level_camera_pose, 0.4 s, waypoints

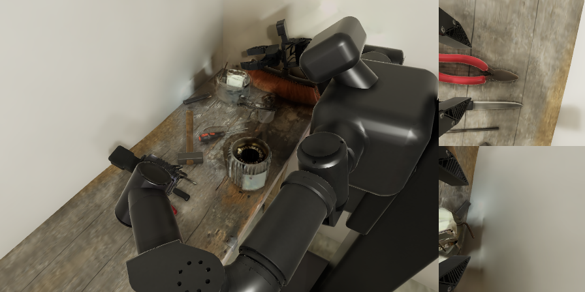R 82 601 1069, -92 28 27, 29 1 96, 103. L -211 744 496, -26 91 32, 46 -17 87, 76. Camera 816, -1 72 69, 100 1 0
R521650517408528527529501596103 L447686374474591532546483587076

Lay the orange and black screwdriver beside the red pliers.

L445685378472589536549481585077
